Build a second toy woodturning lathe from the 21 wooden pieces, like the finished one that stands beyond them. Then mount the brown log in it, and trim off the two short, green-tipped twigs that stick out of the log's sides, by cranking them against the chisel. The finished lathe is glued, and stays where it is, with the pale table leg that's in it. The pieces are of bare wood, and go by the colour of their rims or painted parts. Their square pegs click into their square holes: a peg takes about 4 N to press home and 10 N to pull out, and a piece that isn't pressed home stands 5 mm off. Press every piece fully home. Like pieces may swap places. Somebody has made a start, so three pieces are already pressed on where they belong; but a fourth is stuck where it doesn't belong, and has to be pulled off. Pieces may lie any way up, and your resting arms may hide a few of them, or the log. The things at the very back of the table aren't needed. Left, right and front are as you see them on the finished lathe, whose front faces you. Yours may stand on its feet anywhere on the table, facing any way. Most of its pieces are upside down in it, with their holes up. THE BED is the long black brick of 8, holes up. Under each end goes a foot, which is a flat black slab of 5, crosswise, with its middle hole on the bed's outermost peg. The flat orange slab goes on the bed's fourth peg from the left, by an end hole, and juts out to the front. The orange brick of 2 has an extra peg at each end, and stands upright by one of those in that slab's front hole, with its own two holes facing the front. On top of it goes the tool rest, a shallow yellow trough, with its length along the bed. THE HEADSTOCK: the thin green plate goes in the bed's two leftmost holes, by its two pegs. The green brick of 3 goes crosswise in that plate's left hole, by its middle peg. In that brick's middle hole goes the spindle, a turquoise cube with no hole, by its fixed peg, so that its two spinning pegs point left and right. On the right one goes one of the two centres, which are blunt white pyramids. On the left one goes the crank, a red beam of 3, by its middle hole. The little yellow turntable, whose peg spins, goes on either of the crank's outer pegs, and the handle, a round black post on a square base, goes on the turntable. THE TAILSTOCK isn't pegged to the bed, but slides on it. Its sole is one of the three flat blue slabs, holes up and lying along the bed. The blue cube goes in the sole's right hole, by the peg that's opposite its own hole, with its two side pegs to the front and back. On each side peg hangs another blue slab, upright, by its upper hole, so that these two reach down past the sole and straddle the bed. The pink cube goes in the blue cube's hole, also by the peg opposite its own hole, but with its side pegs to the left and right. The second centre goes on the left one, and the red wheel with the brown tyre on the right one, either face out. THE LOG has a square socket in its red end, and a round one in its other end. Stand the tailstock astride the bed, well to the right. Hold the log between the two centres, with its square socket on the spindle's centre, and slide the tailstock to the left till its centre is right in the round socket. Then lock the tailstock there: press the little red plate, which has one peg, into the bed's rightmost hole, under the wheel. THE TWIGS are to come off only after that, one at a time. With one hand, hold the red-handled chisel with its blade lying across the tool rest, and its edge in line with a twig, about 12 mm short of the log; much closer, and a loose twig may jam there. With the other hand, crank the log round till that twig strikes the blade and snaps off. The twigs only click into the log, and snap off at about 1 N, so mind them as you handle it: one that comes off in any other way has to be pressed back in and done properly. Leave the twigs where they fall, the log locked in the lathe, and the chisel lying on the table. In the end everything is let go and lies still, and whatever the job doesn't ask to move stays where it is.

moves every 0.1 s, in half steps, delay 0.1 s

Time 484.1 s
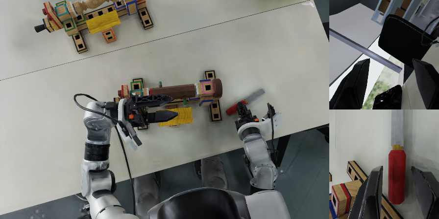C580 R559707292497566575539570440030e564686211 L508648280597478509523588458049e460676238

R500450459509478496500
R501464463512466493500
R500478473513458489500
R496478483515456489500
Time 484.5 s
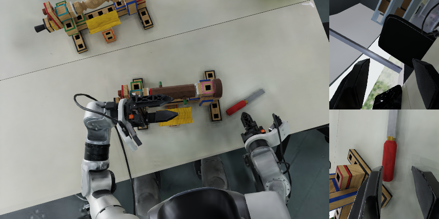C580 R561701283489565575552568449030e571679204 L508648280597478509523588458049e460676238

R498482489515456489509
R501488488513456491509
R502488490513458491500
R504490491511458488500
